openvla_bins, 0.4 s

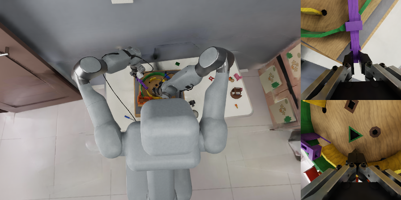R 23 -45 1284, -32 13 94, 84 51 21, 0. L -108 -180 1293, -3 28 96, -77 60 -20, 10. Camera 1316, 0 -31 -95

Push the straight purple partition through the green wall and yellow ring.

128 128 128 128 128 128 0 132 132 127 128 128 128 0
